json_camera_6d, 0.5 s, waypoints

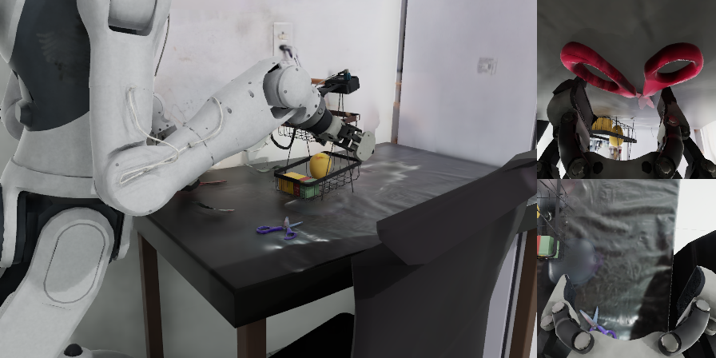R 173 -66 1045, 62 41 66, 65 19 -73, 121. L -220 14 1414, 43 87 25, -12 -23 97, 74. Camera 394, 0 -97 -26
{"right": {"position": [0.173, -0.066, 1.045], "rotation": [0.432, -0.890, 0.148, 0.650, 0.194, -0.735], "gripper": 0.121}, "left": {"position": [-0.220, 0.014, 1.414], "rotation": [-0.895, 0.445, -0.007, -0.119, -0.225, 0.967], "gripper": 0.074}}

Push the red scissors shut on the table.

{"right": {"position": [0.173, -0.066, 1.045], "rotation": [0.432, -0.890, 0.148, 0.650, 0.194, -0.735], "gripper": 0.121}, "left": {"position": [-0.222, 0.013, 1.414], "rotation": [-0.895, 0.445, -0.008, -0.120, -0.224, 0.967], "gripper": 0.045}}
